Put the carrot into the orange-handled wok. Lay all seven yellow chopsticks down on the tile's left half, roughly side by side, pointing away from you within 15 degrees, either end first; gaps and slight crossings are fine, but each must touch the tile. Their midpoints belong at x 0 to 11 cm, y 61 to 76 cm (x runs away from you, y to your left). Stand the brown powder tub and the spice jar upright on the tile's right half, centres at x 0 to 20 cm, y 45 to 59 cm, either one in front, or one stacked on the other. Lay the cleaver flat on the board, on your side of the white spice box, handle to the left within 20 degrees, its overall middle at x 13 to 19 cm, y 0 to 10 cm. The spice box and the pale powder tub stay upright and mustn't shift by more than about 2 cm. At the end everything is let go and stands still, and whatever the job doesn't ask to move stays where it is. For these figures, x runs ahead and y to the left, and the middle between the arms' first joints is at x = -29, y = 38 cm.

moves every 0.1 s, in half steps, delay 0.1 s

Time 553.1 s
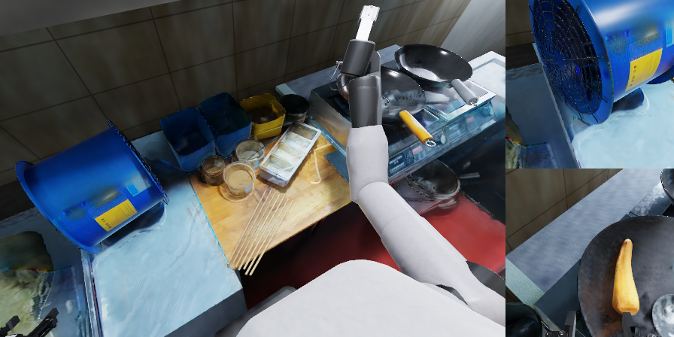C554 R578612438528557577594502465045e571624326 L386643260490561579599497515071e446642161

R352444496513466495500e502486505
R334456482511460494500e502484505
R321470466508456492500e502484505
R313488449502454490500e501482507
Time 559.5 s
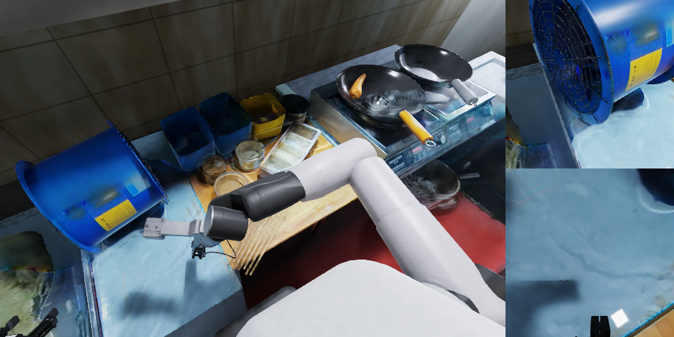C554 R454670300457590510501489599000e555605329 L386643260490561579599497515071e446642161

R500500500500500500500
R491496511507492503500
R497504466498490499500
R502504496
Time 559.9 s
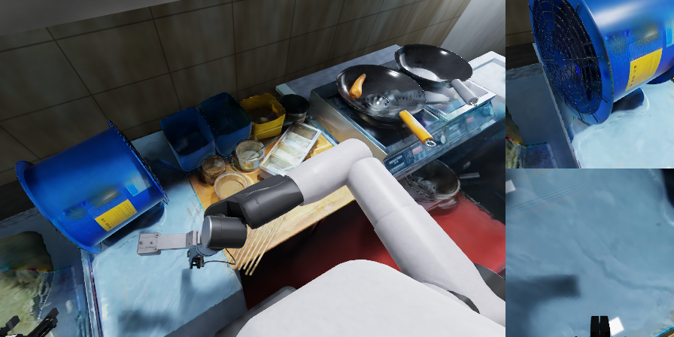C554 R453670297456589509495488599000e553605329 L386643260490561579599497515071e446642161

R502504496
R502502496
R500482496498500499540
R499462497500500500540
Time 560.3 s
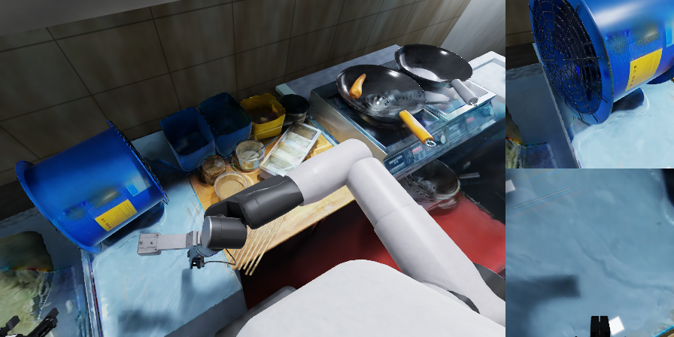C554 R454670296457590508495489599005e553605329 L386643260490561579599497515071e446642161

R495466502502498501530
R497486501502498501511e497474501
Re499482502
hold
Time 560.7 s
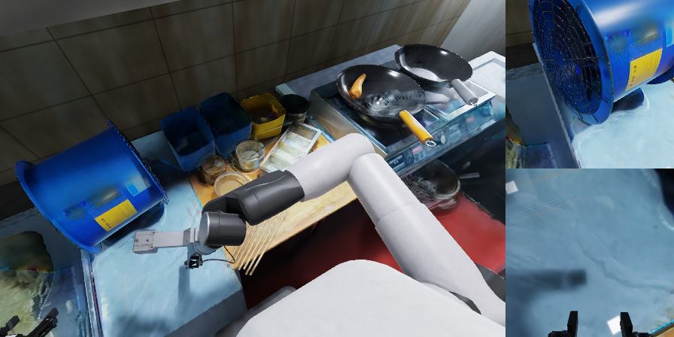C554 R453665296456590508495488599041e552601329 L386643260490561579599497515071e446642161

hold
hold
R502496527497508501500e512508503
R514490599497530501500e543528507
R544490684497554501500e578548511
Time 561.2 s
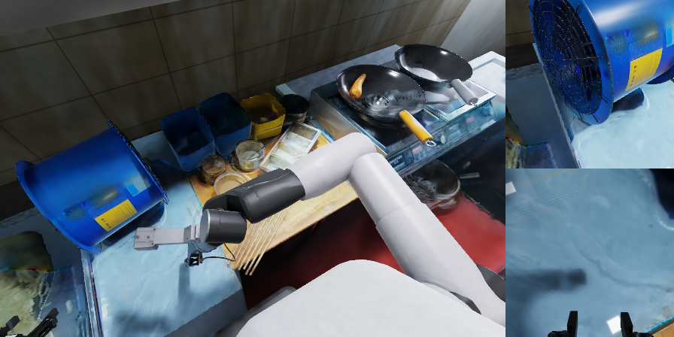C554 R454664301457589510499488599041e555602329 L386643260490561579599497515071e446642161

R583498724496566498500e599556507
R607512708496562494500e596550499
R589514640496542494500e567534496
R541510557496518498500e531514498
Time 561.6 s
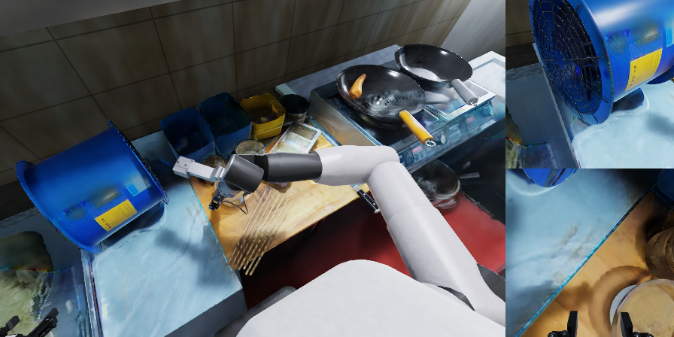C554 R470664341466591525538489592041e570611330 L386643260490561579599497515071e446642161

R511504511
hold
hold
hold
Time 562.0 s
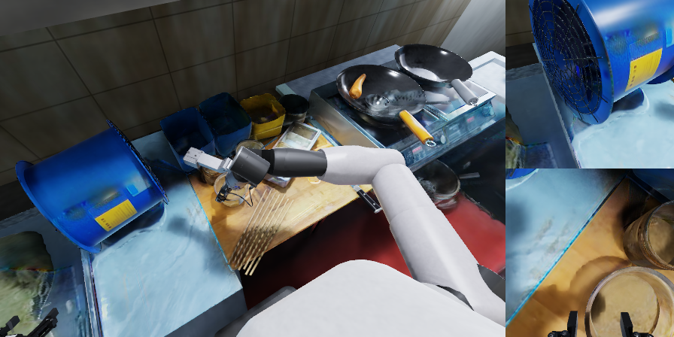C554 R473665345467591526543490590041e574612330 L386643260490561579599497515071e446642161

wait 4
R498512499
R498524499
R498526495e500486504
R498526495e500476506
R503520508
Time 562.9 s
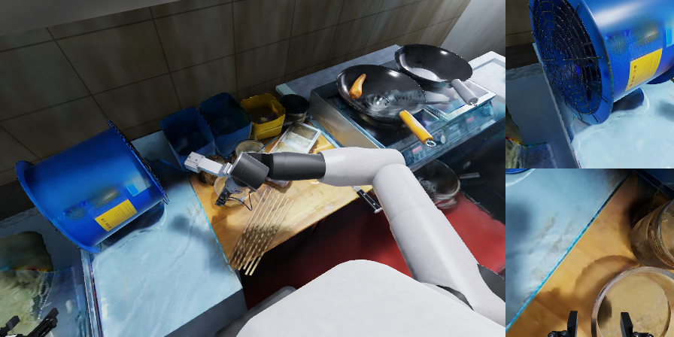C554 R472669344467591525543491590041e574612330 L386643260490561579599497515071e446642161

R502520505
R501516503
R500514500500502500494e498480504
R500514500500502500494e498474506
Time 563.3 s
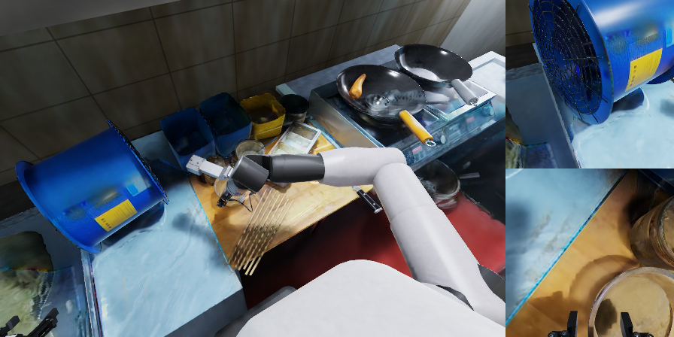C554 R472673344467591526543490590040e574611330 L386643260490561579599497515071e446642161

R502506505503500499489
R500500504503500499489
R501498503500500500489
R499498502500500500489
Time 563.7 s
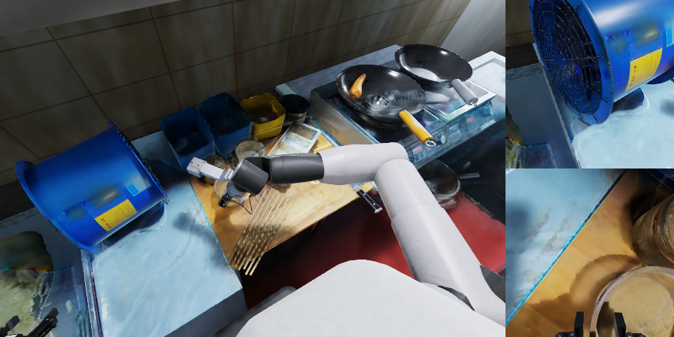C554 R473674344467591526543489590027e574609331 L386643260490561579599497515071e446642161

R499498502500500500489
R499498502500500500489
R500498500500500500491
R500498500500500500493
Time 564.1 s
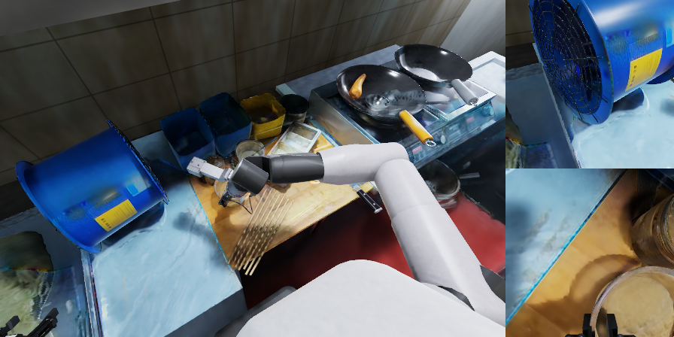C554 R473674345468591526543489590011e574608331 L386643260490561579599497515071e446642161

R498498499500500500495
R498498499500500500495
hold
hold
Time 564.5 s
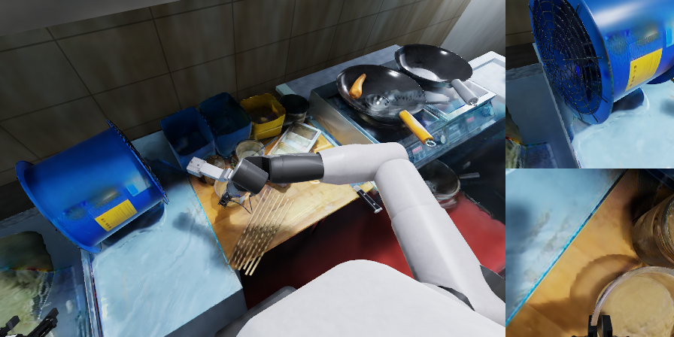C554 R473674344468591526543490590004e574608331 L386643260490561579599497515071e446642161

hold
R500492500500500500504
R500484500
R494466493
R489454485
R489468489e494468504
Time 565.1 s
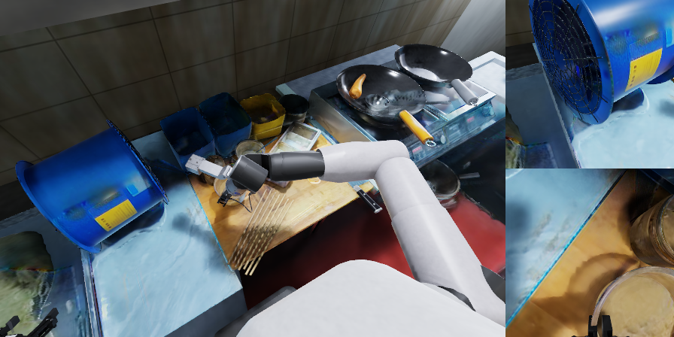C554 R473670343468591526544490589004e573606331 L386643260490561579599497515071e446642161

R495488496e498478504
hold
hold
hold
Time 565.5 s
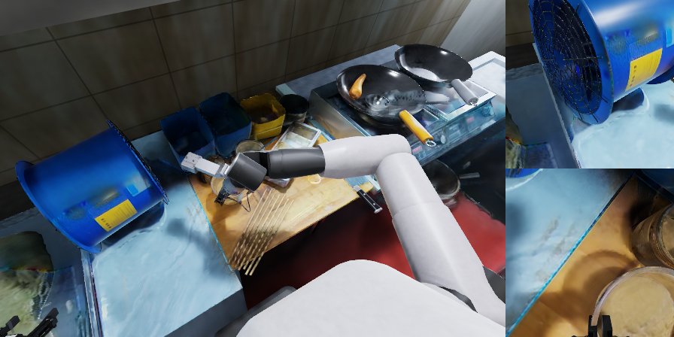C554 R471667342468591526543490590004e571602332 L386643260490561579599497515071e446642161

hold
R478500469501490503500e487496501
R429496390500464504500e446480499
R390496287500434506500e399460492
R398504218502414505500e371444480
R450524207503410497500e369436466
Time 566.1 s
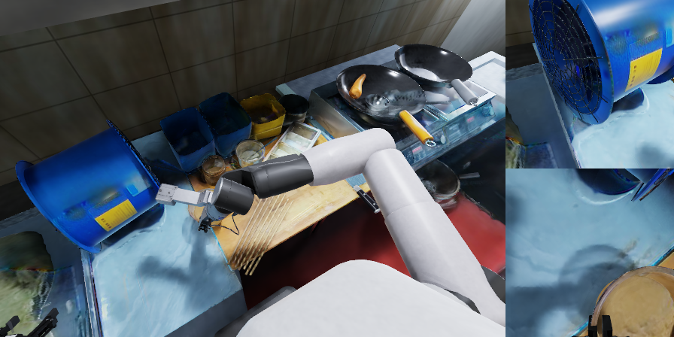C554 R456667313457589514513491599004e560598330 L386643260490561579599497515071e446642161

R501536255506422492500e389442460
R521530353505448493500e431460469
R513516443503478497500e473482486
R502504494
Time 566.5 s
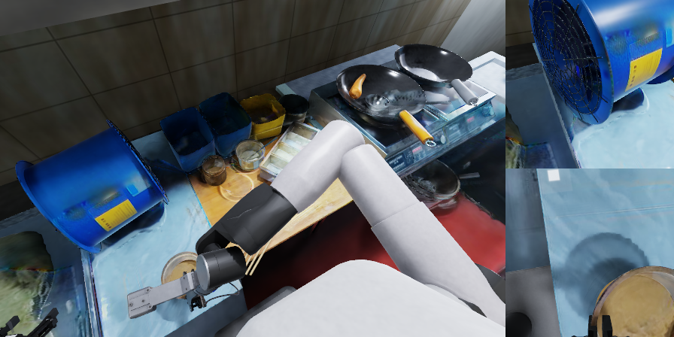C554 R455672271458591495467490594004e541588325 L386643260490561579599497515071e446642161

hold
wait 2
R501510498
R501522498
R502522496
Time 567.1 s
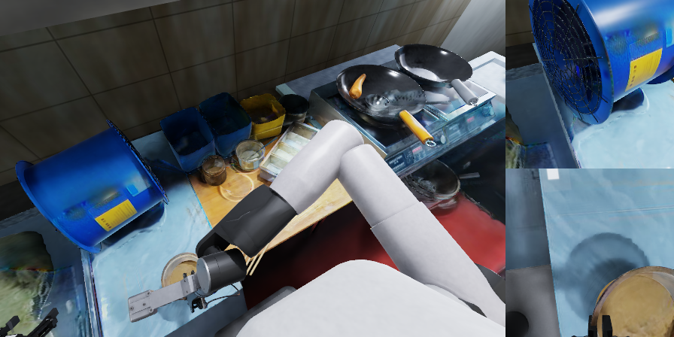C554 R455674271458591496467489594004e540588324 L386643260490561579599497515071e446642161

R501516498
R499508497498500499526
R499504497498500499526e502514501
R498502499500500500518e502512501
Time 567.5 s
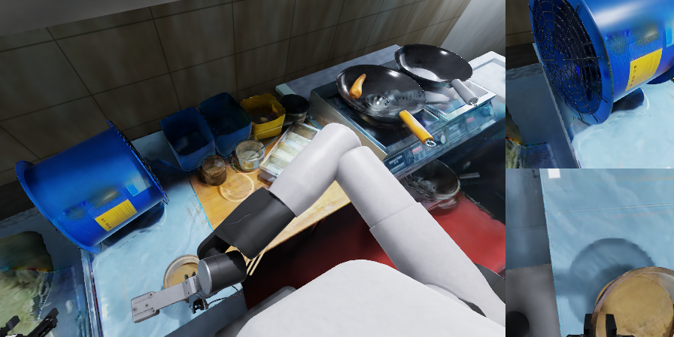C554 R455676271458591495466489594019e540590324 L386643260490561579599497515071e446642161

hold
hold
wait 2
R506466502
R508430506
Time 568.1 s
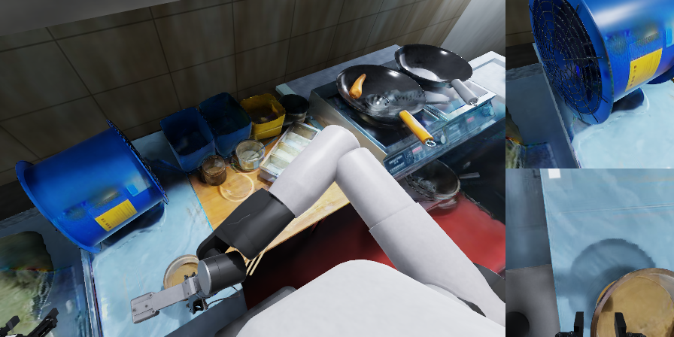C554 R455676271459591495466490594029e541590325 L386643260490561579599497515071e446642161

R520422524501500503507
R539434541501500503507
R552444546502500501510
R552444546502502501507
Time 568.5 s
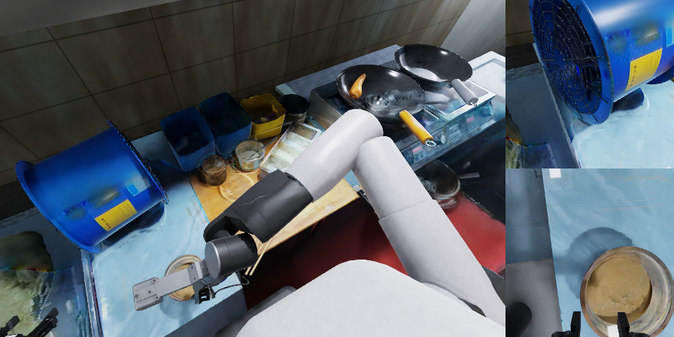C554 R461662276459591495466490594036e549583327 L386643260490561579599497515071e446642161

R530464528e548464505
R507486509e516478498
hold
hold
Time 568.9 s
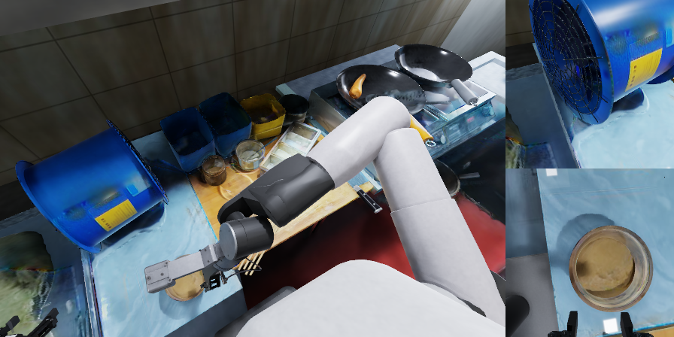C554 R466656281458591496467489594041e558578328 L386643260490561579599497515071e446642161

hold
R497500501e502502501
R485498511497500503500e502504501
R468492525495502507500e503508503
R455490544495506507500e503510503
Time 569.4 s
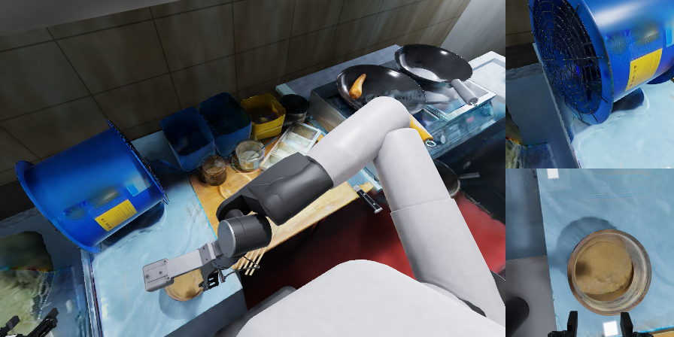C554 R464656282457590495467490594041e558578329 L386643260490561579599497515071e446642161

R444486555492508508500e501512503
R440484570493508510500e501514503
R438486585493510510500e503518503
R444488602494510508500e502520505
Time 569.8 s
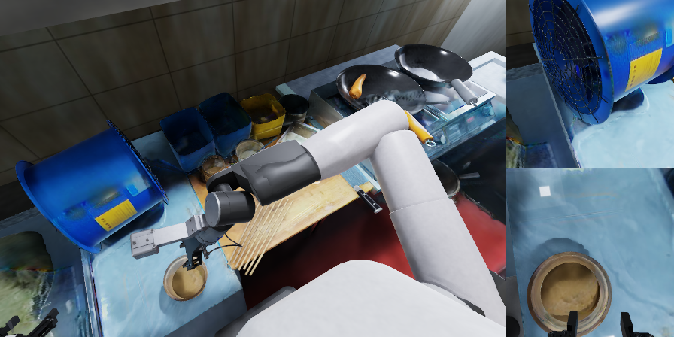C554 R453653294451587493471492595041e558580329 L386643260490561579599497515071e446642161

R452492614494510508500e503520503
R465496624496512505500e505520504
R481504631497512501500e503520503
R498508634496512498500e505522504
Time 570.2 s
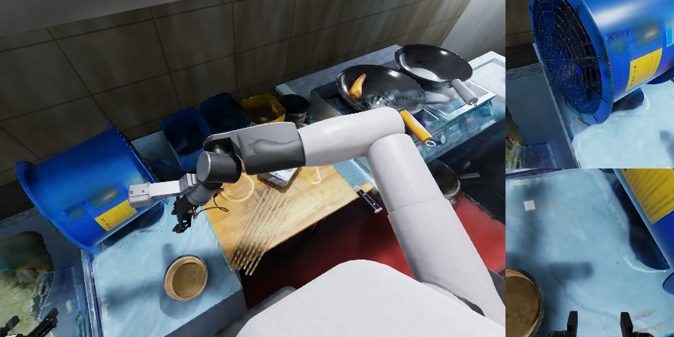C554 R444652317447585493477493597041e558584330 L386643260490561579599497515071e446642161

R513514634497512497500e505522504
R528520629499512493500e503520503
R540524621498512490500e503520503
R547524609496512490500e504518502
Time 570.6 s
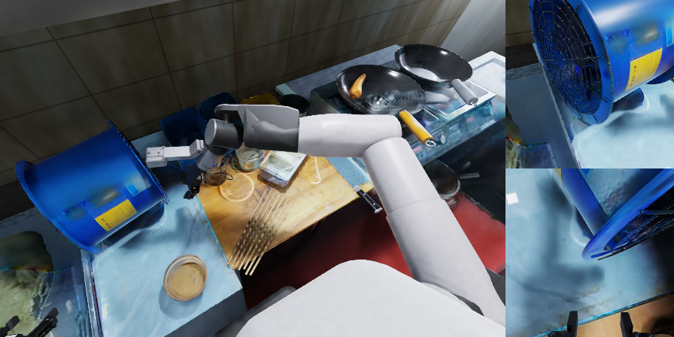C554 R448655343450587496483495598041e559588330 L386643260490561579599497515071e446642161

R551524595496512490500e504516502
R551524580496512490500e504514502
R546520561497510492500e504512502
R538516544496506494500e504508502
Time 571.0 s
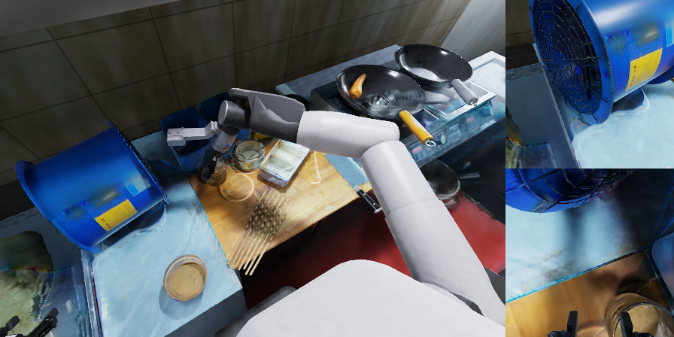C554 R458660361457590497490498599041e559591331 L386643260490561579599497515071e446642161

R523510527497504497500e500506500
R510504513e500504500
hold
hold
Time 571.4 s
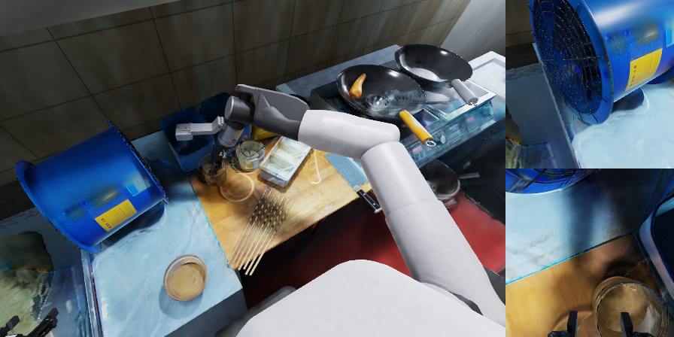C554 R462661366459591497492500600041e560592331 L386643260490561579599497515071e446642161

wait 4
R498512499
R495524496
R493528495
R493526495
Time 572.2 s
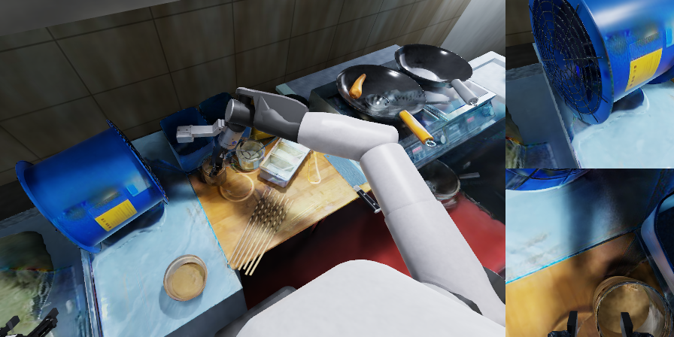C554 R462664366459591497492500600041e559594331 L386643260490561579599497515071e446642161

R496528498
R498526499
R499522497500500500494
R496516498500500500494
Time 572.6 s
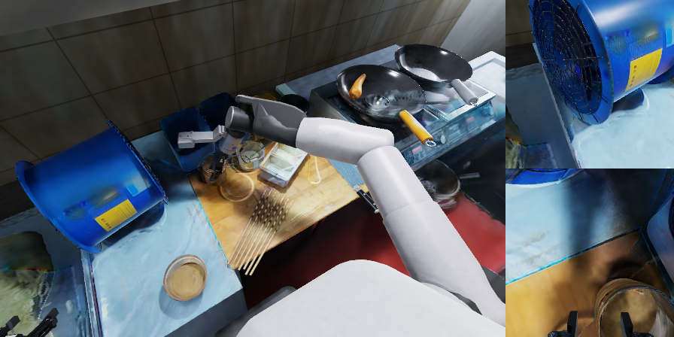C554 R462669365459591497492500600040e559596331 L386643260490561579599497515071e446642161

R496510498500500500489
R498502499500500500489
R498500499500500500489
R498500499500500500489
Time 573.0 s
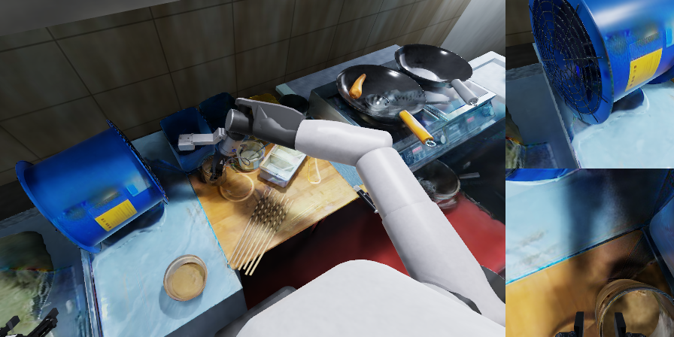C554 R461671365459591497492500600027e559597331 L386643260490561579599497515071e446642161

R498500499500500500489
R498500499500500500489
R498500499500500500491
R499500502500500500493
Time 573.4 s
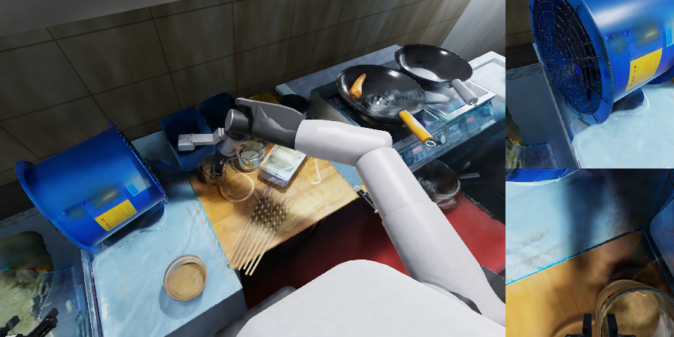C554 R461671365459591497492500600012e558597331 L386643260490561579599497515071e446642161

R499500502500500500495
R500500500500500500495
hold
hold
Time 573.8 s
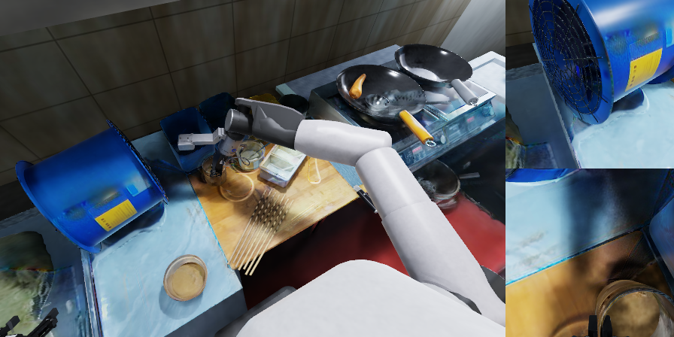C554 R461671365459591497493500600004e558597331 L386643260490561579599497515071e446642161

hold
R500492500500500500504
R500484500
R505458474
R507438448
R502452464
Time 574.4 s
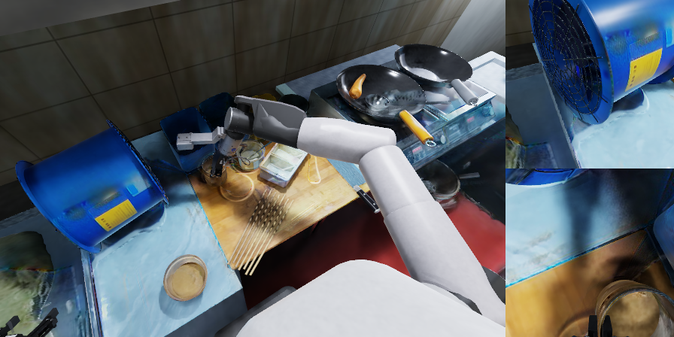C554 R462666361460592497493501600004e560595331 L386643260490561579599497515071e446642161

R499480491
R503498503
hold
hold
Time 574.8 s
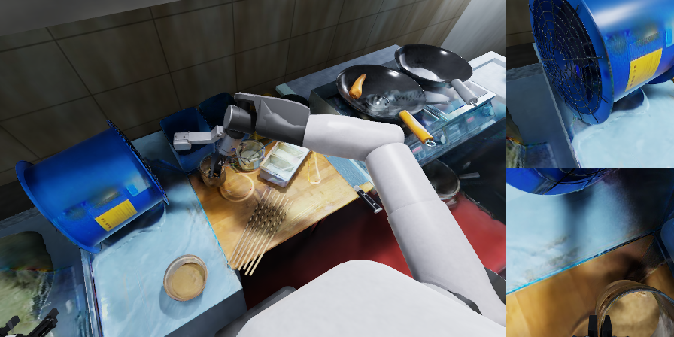C554 R462662358460591497492500600004e563594331 L386643260490561579599497515071e446642161

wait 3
R492502488500494500500e496502500
R475508452499478502500e486510498
R455516405498456504500e474520495
R451522364498440504500e466530494
R460526344497432501500e461536490
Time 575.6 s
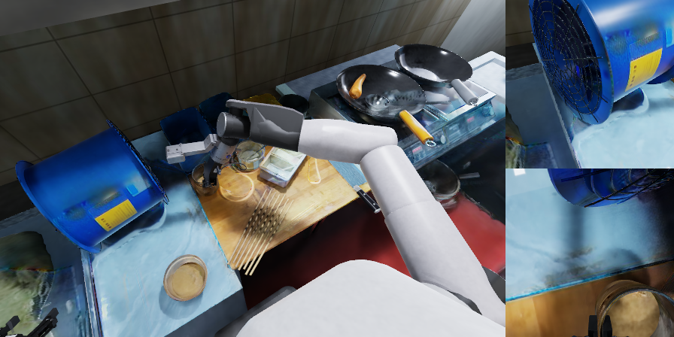C554 R457664346460591489471499596004e560596331 L386643260490561579599497515071e446642161

R473526343498430499500e459538489
R489524361498436499500e464536487
R500518392499450497500e472528488
R504512434501470498500e482518492
